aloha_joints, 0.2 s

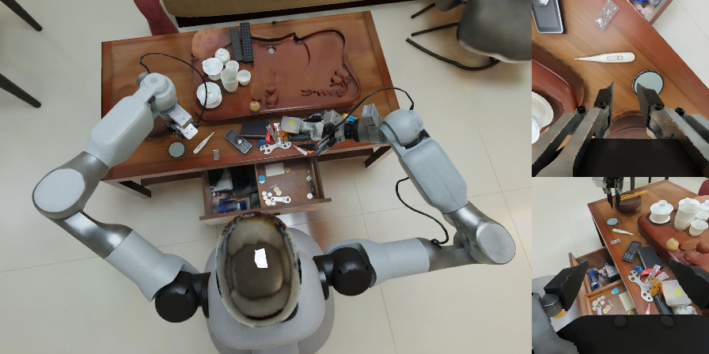R joints -112 -2 93 112 74 -31 -53, 417 -177 554, 28 82 -50, 92 -38 -10, 92. L joints 120 52 -87 -82 -22 -14 79, 530 219 409, 0 0 -100, -64 77 0, 28. Camera 71 -14 1398, 25 -4 -97, -14 -99 0
[2.096, 0.908, -1.512, -1.427, -0.376, -0.246, 1.372, 0.30, -1.961, -0.030, 1.625, 1.958, 1.295, -0.548, -0.920, 1.00]

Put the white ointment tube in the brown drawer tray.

[2.096, 0.908, -1.512, -1.427, -0.376, -0.246, 1.372, 0.30, -1.830, -0.268, 1.402, 1.916, 1.330, -0.533, -0.901, 1.00]
